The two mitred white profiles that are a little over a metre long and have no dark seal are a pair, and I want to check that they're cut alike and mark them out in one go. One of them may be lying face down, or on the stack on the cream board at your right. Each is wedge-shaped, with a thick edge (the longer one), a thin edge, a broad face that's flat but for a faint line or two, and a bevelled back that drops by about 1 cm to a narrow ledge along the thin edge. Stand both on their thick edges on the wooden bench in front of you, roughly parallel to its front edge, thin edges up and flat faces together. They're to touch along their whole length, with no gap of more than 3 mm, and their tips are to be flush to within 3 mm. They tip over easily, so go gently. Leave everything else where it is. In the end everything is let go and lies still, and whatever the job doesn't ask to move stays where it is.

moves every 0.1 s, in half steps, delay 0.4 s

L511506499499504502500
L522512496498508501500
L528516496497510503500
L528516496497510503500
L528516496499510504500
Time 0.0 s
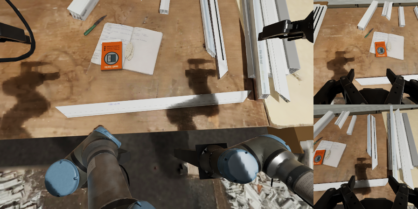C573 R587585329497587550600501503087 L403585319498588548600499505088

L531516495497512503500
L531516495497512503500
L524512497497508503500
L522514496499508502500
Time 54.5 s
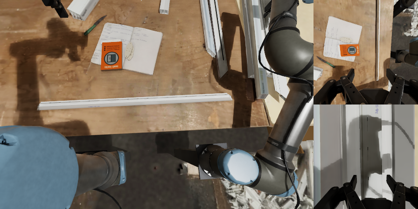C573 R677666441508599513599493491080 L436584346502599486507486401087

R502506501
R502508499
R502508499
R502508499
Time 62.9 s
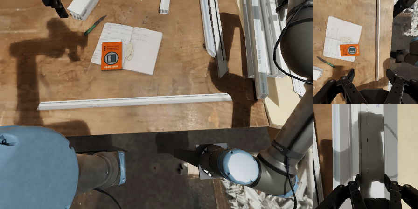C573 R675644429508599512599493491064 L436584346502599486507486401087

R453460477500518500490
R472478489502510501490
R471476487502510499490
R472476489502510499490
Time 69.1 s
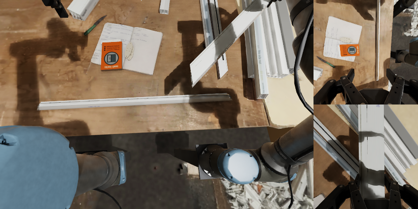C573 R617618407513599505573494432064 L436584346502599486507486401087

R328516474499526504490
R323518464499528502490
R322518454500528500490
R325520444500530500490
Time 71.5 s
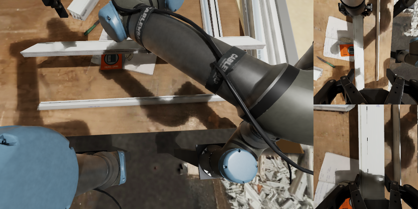C573 R495636358515599494506493400064 L436584346502599486507486401087

R499494502530500503490
R499492502543500503490
R499492502543500503490
R499492502543500503490
R501492502543500503490
R499492504543500503490
R501492504543500503490
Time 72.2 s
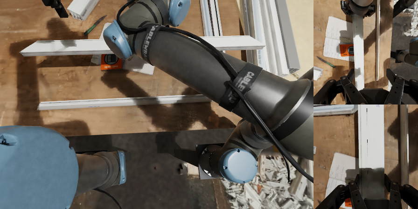C573 R495635358514598512506511401064 L436584346502599486507486401087

R499492502541500502490
R501492502543500503490
R499492502543500503490
R499492502543500503490
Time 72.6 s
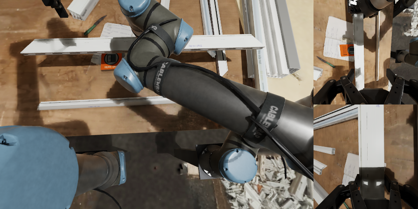C573 R495634359512592538506537407064 L436584346502599486507486401087

R499492502541500502490
R499492502543500503490
R501492502543500503490
R499492502543500503490
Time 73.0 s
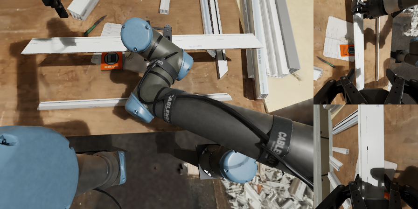C573 R495632360510579561505561421064 L436584346502599486507486401087

R501494502541500502490
R499492502541500502490
R500494500543500503490
R500494500543500503490
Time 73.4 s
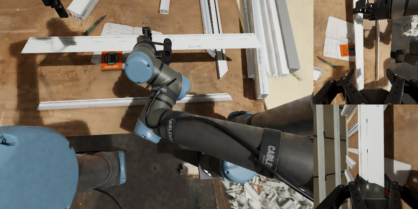C573 R495631360509560580504580440064 L436584346502599486507486401087

R500498500527500500490
R502500501511500499490
hold
hold
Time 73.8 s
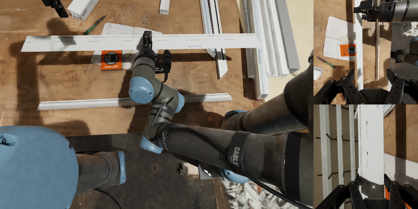C573 R495629360508537593501593463064 L436584346502599486507486401087

hold
hold
L517510512496500499500
L562538542487502496500
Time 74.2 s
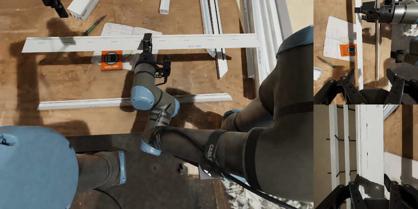C573 R495629360507529595501596470063 L436584346502599486507486401087

L626580574475502494500
L680618589466500496500
L704638577463500499500
L691634552466500502500
L636598527474500503500
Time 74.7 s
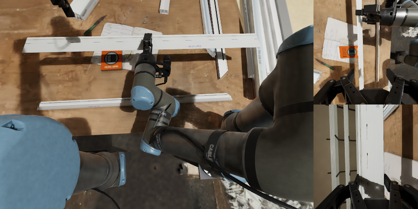C573 R495629360507529595502596470063 L446590352503598479506479402087

L565550507487500502500
L516514501
hold
hold
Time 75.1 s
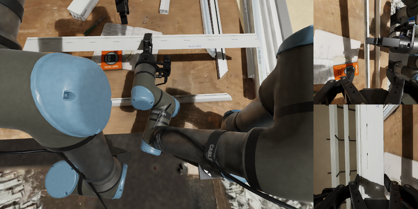C573 R495629360508529595502596471063 L476610363503592461506461408087

hold
L502508494500500500460
L501518490500498500460
L500526485500498500460
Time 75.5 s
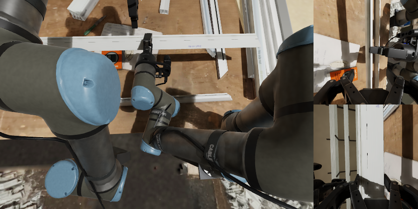C573 R495629360508529595502596471063 L481614363503590457506457410087

L501518490500498500471
L501516490500500500483
L500516492500500500495
L501518490
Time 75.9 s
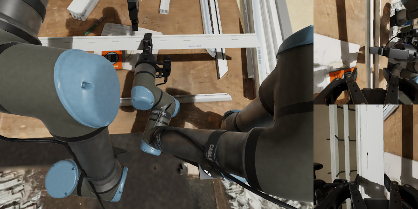C573 R495629360508529595502596471063 L481616362503590457506457410066

L500516492
L502514492
L502514492
L502512494
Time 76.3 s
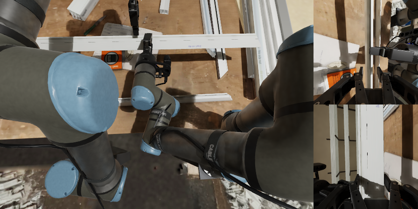C573 R495629360508529595502596471063 L481620360503590457507457410042

L500510494
L501510496
L501508496
L501508496
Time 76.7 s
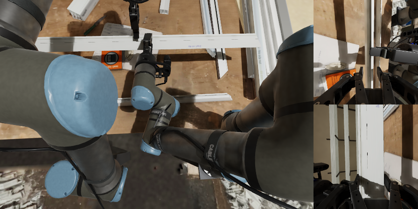C573 R495629360508529595502596471063 L482623359503590457506457410042

L501506496
L501506496
L501506496
L501506496
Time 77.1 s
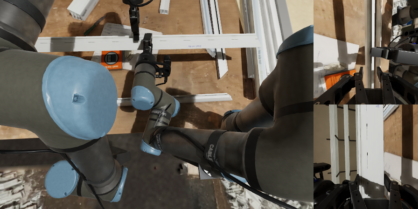C573 R495629360508529595502596471063 L482624358503590457506457410042

L501504496
L501504498
L501504496
L501506498
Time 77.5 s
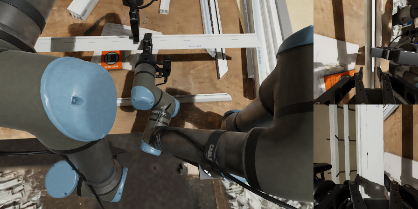C573 R495629360508529595502596471063 L482626358503590457506457410042

L501506496
L501506498
L501504496
L501504498
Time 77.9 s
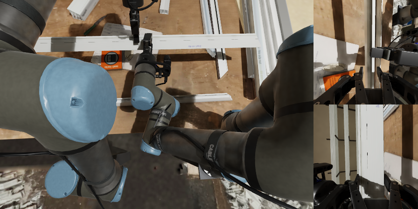C573 R495629360508529595502596471063 L482626357503590457506457410042

L501504496
L501502498500500500460
L501500498500500500460
L502500501500500500460
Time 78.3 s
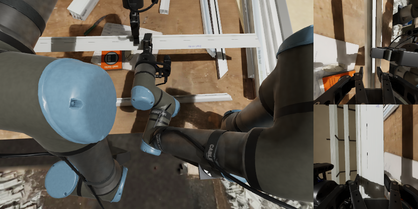C573 R495629360508529595502596471063 L482627357503590457506457410042

L502500501500500500473
L502500501500500500481
L500500500500500500481
L500500500500500500481
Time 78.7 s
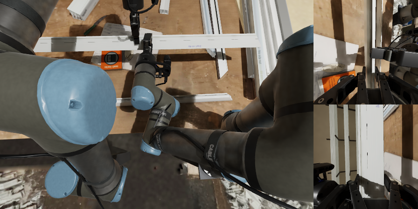C573 R495629360508529595502596471063 L482628357503590457506457410023

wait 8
R500500500500500500524
R500500500500500500524
R500500500500500500524
R500500500500500500519
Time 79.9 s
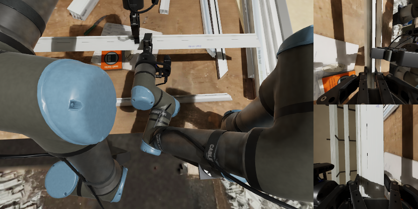C573 R495629360508529595501596471063 L482628357502590457506457410019

R500500500500500500507
hold
hold
hold
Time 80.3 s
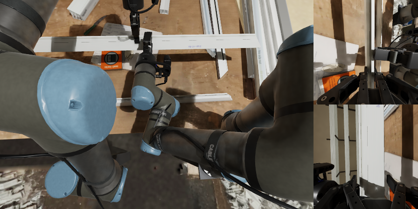C573 R495629360508529595501596471084 L482628357502590457506457410018

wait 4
R497484474
R495468448
R503442421
R513430416
R551422436485498502500
R579424461470496501500
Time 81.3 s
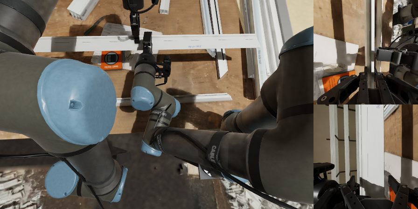C573 R495627358508529595502596470087 L482628357502590457506457410018

R602426481460494502500
R602426481460494502500
R602426481460494502500
R602424481458494502500
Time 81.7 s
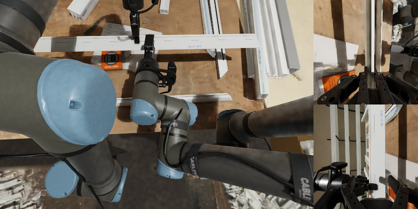C573 R500615345507534594502594466087 L482628357502590457506457410018

R602424481458494502500
R604424482458496502500
R605426480460496502500
R603426479460494502500
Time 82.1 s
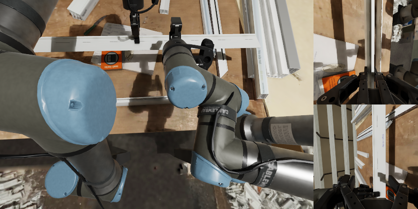C573 R518602342503557582502582443087 L482628357502590457506457410018

R603426479460494502500
R602426481458494502500
R566454489473496500500
R528482496487498500500
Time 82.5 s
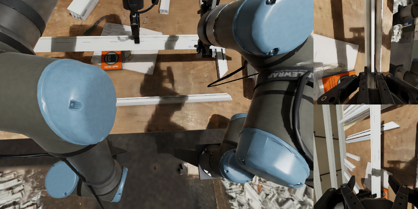C573 R539587338499578562504562422087 L482628357502590457506457410018

hold
hold
hold
L500502500
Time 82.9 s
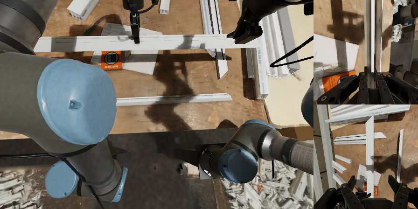C573 R551577335497588547506547412087 L482628357502590457506457410018

L497512495504500499490
L495528490508500500490
L490542484513500500490
L487554479515500500490
L485564468518500501490
L481572459520500502490
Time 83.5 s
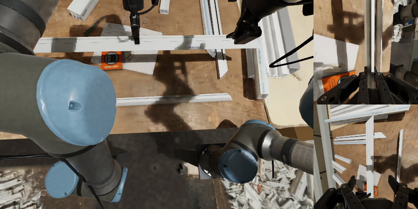C573 R551578335497588547506547412087 L482629356503591458506458409018

L478578449522500503490
L477582439523500501490
L476582430525500501490
L475580423525500501490
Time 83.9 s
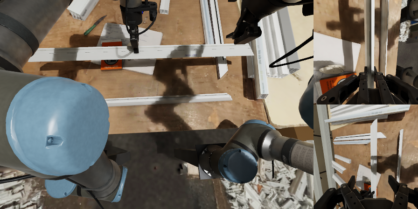C573 R551578335497588546506547412087 L479642351502595469507468405018

L474578421522500503490
L475572419520500502490
L477564420520500502490
L479554426518500501490
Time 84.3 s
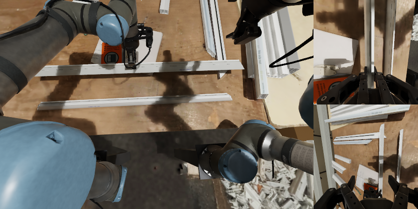C573 R551578335497588546506547412087 L475657338501598482507482402018

L482544436516500501490
L487532452510498501490
L490518470508498500490
L495506490
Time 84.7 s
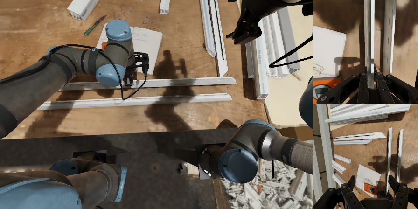C573 R551578335497588546506547412087 L471670324500600494507494400018

hold
L499498504
hold
hold
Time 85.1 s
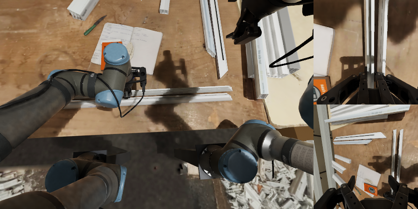C573 R551578335497588546506547412087 L469674317500600500508500400018

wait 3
R507524504497500497500
R531590516486500491500
R568682523473500485500
R613764514459500485500
R585690501471500491500
R606704474466502496500
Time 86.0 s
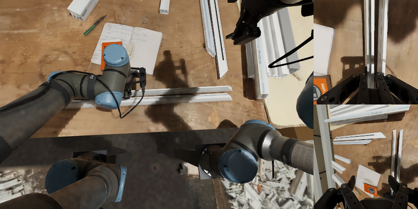C573 R552580336498589545506545411087 L469674317500600500508500400018

R619718440464502501500
R609698444466502500500
R592664426473502506500
R575638420477502508500
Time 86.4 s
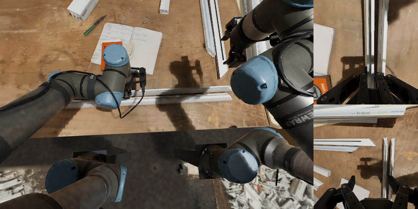C573 R568617338505596527509526404087 L469674317500600500508500400018

R580642410474504509500
R532560457490500505500
R507514490
hold
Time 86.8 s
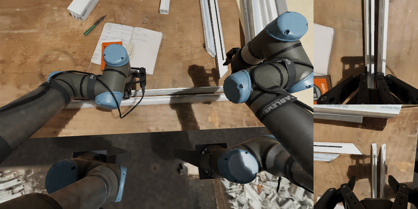C573 R586651326503600508507507401087 L469674317500600500508500400018

hold
hold
hold
L500502500
